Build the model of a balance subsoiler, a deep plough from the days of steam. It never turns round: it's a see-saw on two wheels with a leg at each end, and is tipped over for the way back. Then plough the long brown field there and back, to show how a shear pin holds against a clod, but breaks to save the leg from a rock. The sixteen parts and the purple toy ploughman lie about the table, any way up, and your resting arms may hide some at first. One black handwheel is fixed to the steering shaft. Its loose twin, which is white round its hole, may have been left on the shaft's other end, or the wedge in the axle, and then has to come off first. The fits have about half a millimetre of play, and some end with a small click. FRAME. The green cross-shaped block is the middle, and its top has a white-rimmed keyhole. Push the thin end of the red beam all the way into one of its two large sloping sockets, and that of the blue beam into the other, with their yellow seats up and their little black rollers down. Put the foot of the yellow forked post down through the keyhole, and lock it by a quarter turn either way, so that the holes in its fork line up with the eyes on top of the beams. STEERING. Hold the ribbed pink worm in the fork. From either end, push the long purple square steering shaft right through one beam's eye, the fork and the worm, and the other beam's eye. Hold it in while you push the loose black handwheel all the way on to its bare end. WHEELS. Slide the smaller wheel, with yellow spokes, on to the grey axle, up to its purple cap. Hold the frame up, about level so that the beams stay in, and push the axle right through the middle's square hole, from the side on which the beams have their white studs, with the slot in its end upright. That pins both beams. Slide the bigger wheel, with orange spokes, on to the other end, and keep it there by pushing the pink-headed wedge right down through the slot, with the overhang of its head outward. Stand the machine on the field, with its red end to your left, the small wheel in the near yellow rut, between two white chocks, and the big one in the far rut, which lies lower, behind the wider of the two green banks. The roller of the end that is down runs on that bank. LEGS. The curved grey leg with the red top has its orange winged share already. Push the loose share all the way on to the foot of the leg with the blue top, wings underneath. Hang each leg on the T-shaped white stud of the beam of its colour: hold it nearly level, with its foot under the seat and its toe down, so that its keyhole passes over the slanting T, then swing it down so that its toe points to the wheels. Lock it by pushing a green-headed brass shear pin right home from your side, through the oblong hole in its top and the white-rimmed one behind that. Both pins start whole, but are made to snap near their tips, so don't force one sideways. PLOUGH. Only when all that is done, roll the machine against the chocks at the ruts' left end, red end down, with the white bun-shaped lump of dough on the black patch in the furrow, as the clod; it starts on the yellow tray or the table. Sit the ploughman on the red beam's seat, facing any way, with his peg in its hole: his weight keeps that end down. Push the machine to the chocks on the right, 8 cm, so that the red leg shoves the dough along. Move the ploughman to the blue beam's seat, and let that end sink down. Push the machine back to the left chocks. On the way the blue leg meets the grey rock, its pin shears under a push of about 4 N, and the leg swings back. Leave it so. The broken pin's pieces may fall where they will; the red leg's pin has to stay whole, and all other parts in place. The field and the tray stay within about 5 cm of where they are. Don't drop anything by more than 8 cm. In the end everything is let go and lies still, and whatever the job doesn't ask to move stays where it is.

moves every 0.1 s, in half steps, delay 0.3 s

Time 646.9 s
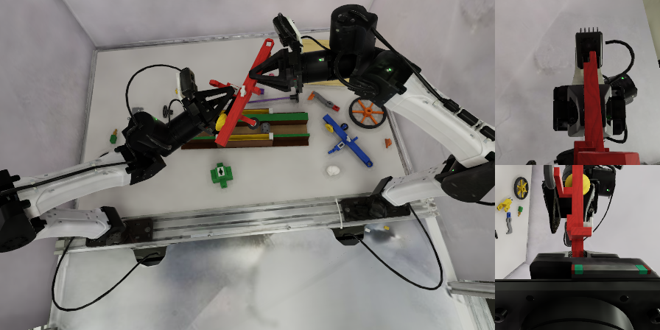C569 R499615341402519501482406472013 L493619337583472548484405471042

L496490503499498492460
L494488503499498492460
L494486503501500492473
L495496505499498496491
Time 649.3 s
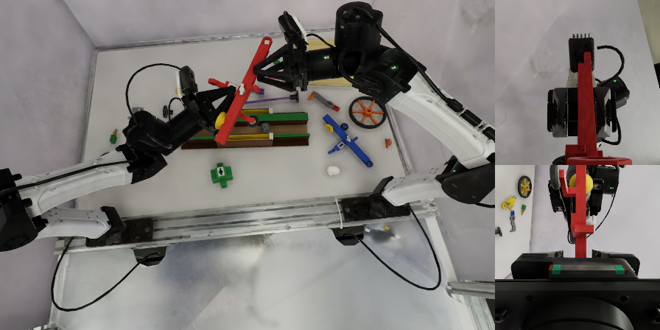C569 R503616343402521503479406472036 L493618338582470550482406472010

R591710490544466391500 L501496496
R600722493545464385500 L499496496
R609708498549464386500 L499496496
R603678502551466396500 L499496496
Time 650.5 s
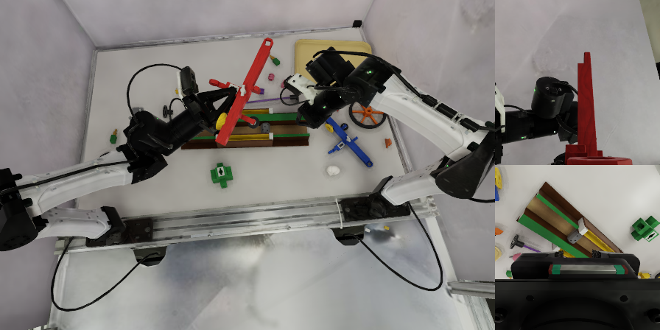C569 R536672347465592517435489425036 L493619338583471549485406469010

R395538391519446566508 L421674543543486611491
R380550415519446568512 L411688528540498616491
R372556436519446568507 L403692513536506616491
R373550473521450568511 L395690496531516613491
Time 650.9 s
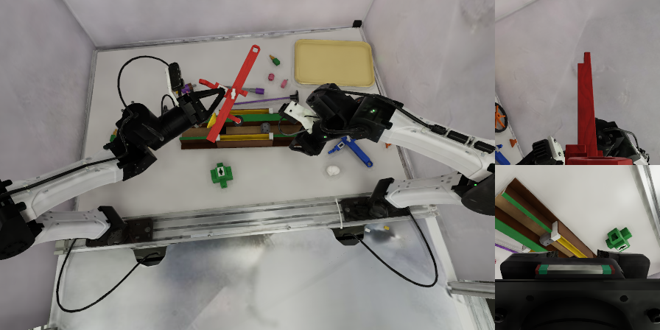C569 R530678333448584515452486413051 L484631346583489554518413454010

R378542496523452570506 L390686478526524607491
R377520514528452573505 L387682455521536600491
R374502525533450578500 L385676439515542595491
R381502532537450578500 L386668416509552586491
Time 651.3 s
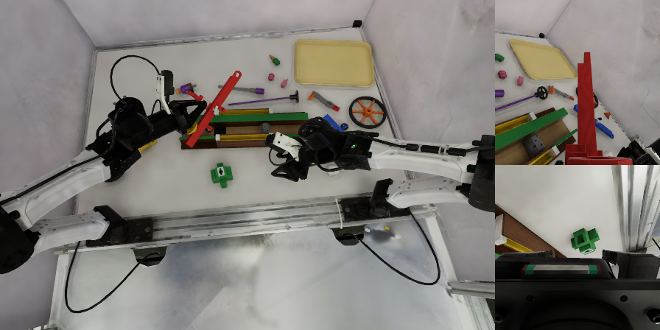C569 R516693323427569503477481405064 L470653351580520557557443441010

R391512531538448576500 L389660398506558578491
R405512511537450566500 L396650373503566566491
R407498498535456562500 L404642353498572557491
R416468493529470551500 L424624337497576541491
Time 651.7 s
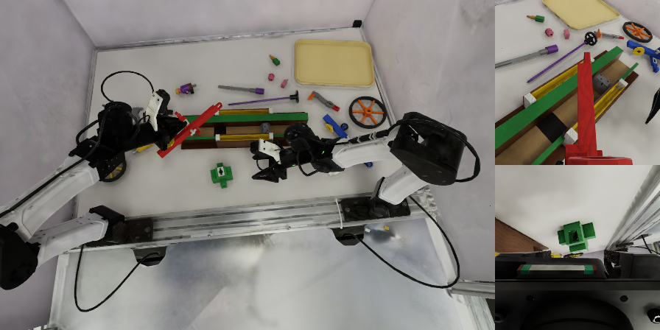C569 R499706326413549491501484401066 L452673347572547551565479427010

R430460493521484538500 L440612326496578527491
R462462485513490522500 L478596354494566513491
R483470482506492513500 L507578390492552503491
R496486488503494506500 L527560428490534497491
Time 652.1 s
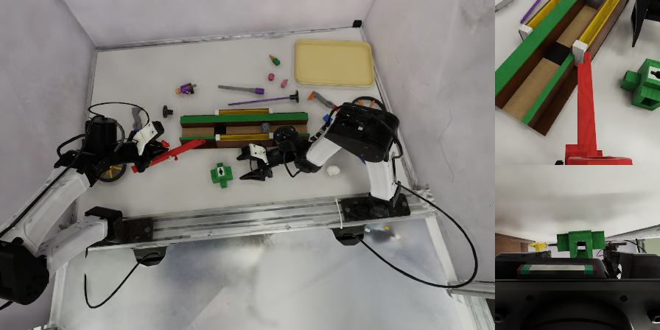C569 R488713328407532481518495402066 L436689333567565537547501412010

R501492490501494504500 L532548451489522493491
R501492490 L524532467489510491491
R501492492 L513522474487504492491
R501494492 L507516477485500494491
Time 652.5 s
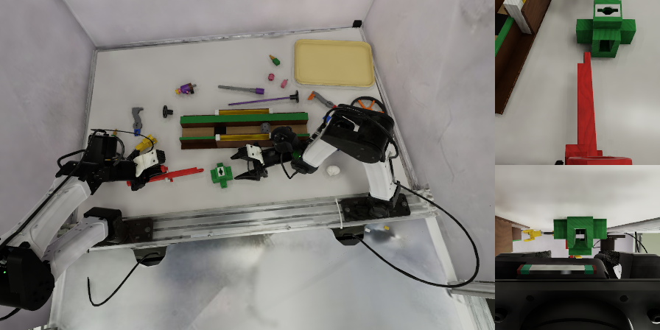C569 R484709327406527480521500402066 L435699321569569523525506403010

R501494494 L504516473483500494491
R499496494 L504516471481500494491
R499496496 L504518469481500494491
L502516471481500494491
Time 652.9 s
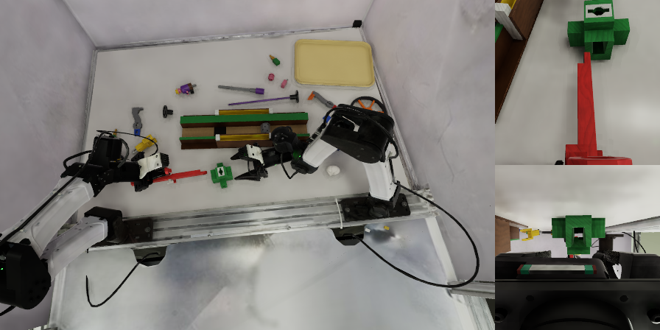C569 R484709327406526479522500402066 L437701321570568522522509403010

L503514475483500496491
L502508482488500498491
L501504490494500499491
L499502492
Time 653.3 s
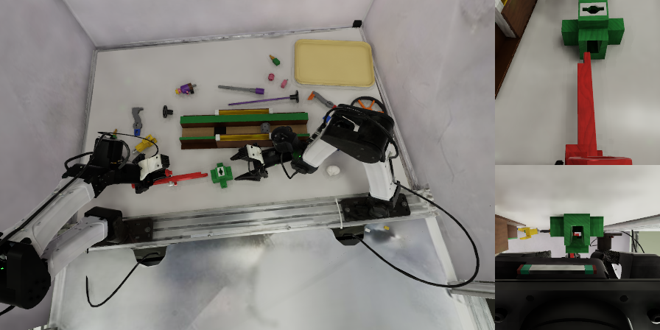C569 R484709326406526477523500403066 L437702318571567519522504402010

hold
hold
hold
hold
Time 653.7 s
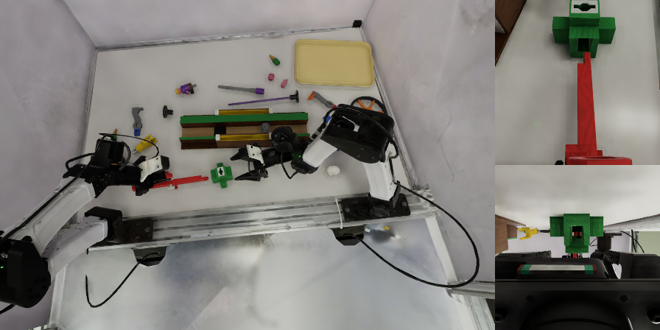C569 R484709326406526477523500403066 L437703317572567516522500402010

L499498504
hold
hold
hold
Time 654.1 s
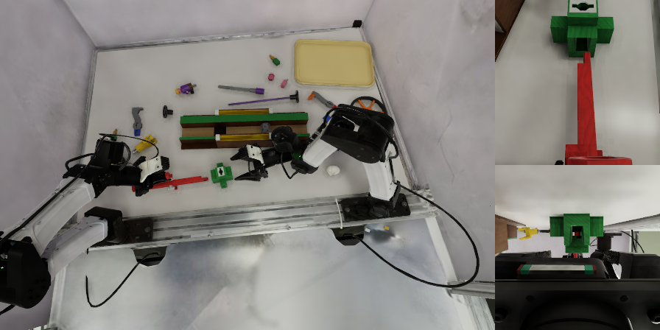C569 R484709326406526477523500403066 L437703317572567516522500402010

R486504502502504500500
R472508504502508500500
R466514503502508498500
R464520505499508496500
R469528506497506494500
R471534506495506493500
R468532504495506493500
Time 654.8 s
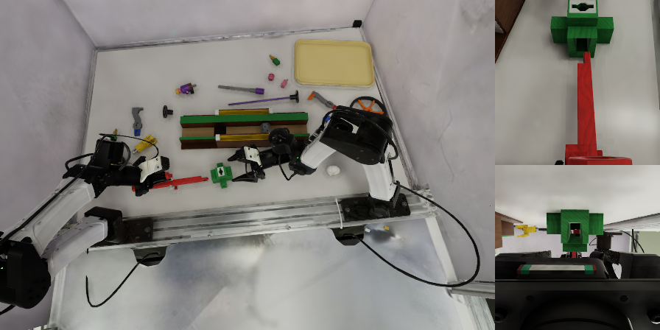C569 R481708325406525478523502403066 L437703317572567516522500402010

R470530504495506493500
R478528505493506493500
R481530507493506493500
R483530506493506491500
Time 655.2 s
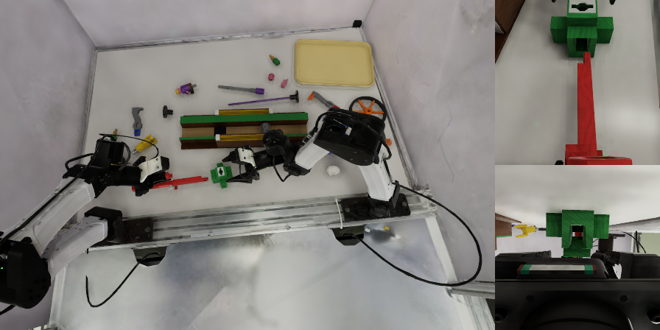C569 R477709324406525478523503403066 L437703317572567516521501402010

R484530504493506493500
R486526504495506493500
R489524506495506495500
R493518507496504497500
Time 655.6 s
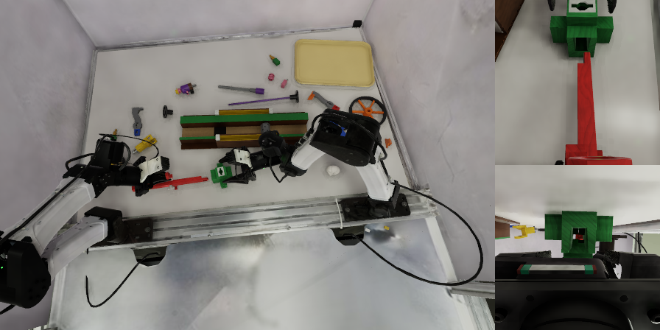C569 R474710324406525479523503403066 L437703317572568516521500402010

R497510506494504497500
R499512506494504497460
R499512506494504497460
R499512506494504497460
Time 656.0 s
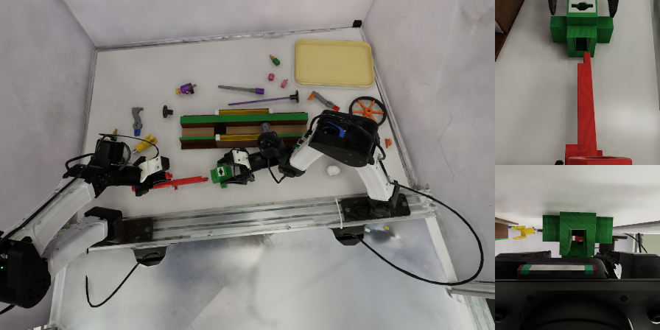C569 R474710324406525479523503403066 L437703317572568516521500402010

R499512504494504497466
R499512504494504497466
R499512504496504497466
R499512504
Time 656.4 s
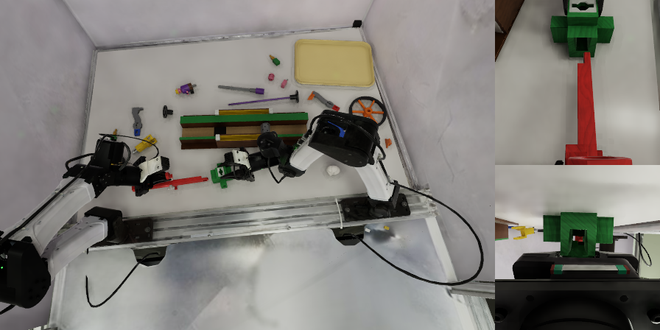C569 R474710324406525479523503403034 L437703317572568516521500402010

R499512504
R499512504
R500512502
R502512502
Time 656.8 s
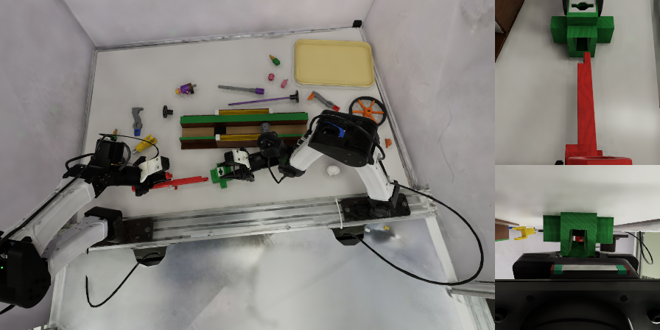C569 R473710324405524479522501402034 L437703317572568516521500402010

R502512500
R502510500
R502510500
R502510500
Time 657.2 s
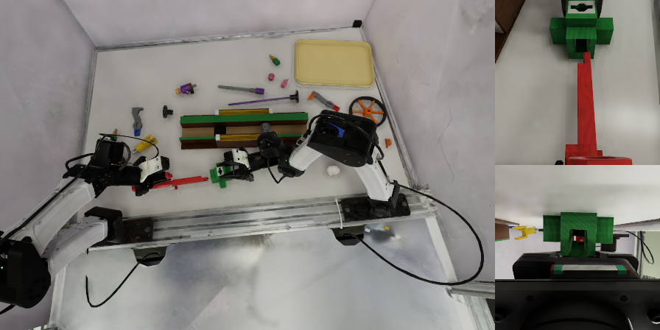C569 R473710324405524479522501402034 L437703317572567516521501402010

R502510500
R502510500
R504510499
R504510499
R504510499
R504510499
R504510499 L504484516503504496491
R504510499 L506468529509510491491
R504508499 L508474527507510491491
R502508500 L508484515503506494491
R502508500 L509504493497504496491
R502508500 L510508487496502497491
R502508500 L508514487494500499491
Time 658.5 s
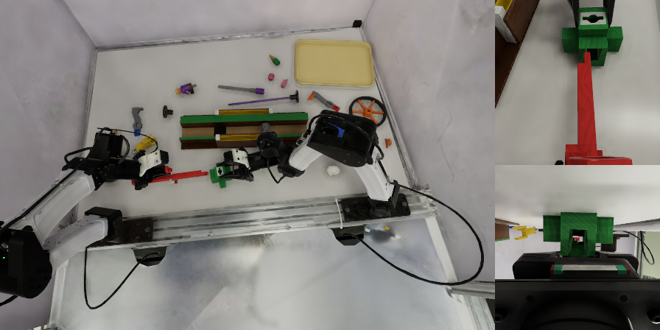C569 R473710324405524479522501402034 L438700321573566516520502402010

R502508500 L508514485494500499491
R502508500 L504516483492498499491
R502508502 L502516484492498499491
R502508500 L502516484492498499491
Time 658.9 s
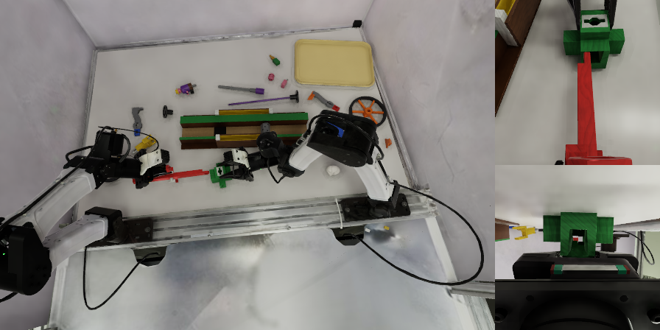C569 R473710324405524479522501402034 L438700322573566516519503402010

R502508500 L502516484494500501491
R502508500 L502516486494500501491
R502508500 L502516486
R502508500 L502516486
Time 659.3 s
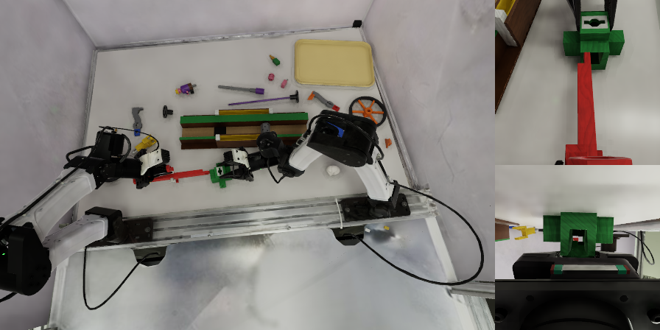C569 R473710324405524479522501402034 L439700321573566516520502402010

R502508500 L502514486
R504508501 L502514486
R504508501 L502514486
R504508501 L502518482
R502508502 L503520477
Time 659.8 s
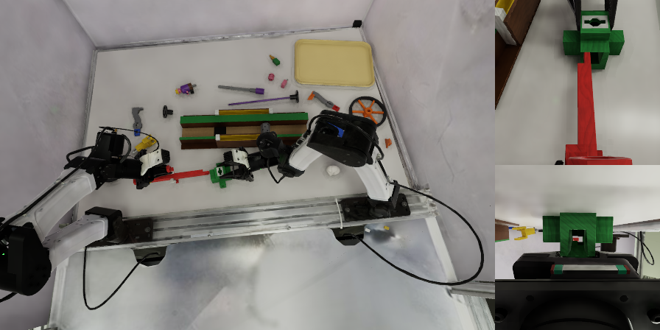C569 R473710324405524479522501402034 L439700321573566516520501402010

R502508502 L503522477
R502508502 L503522477494502501491
R502508502 L503520479492502501491
R502506502 L503520479492502501491
R502506502 L503520479492502501491
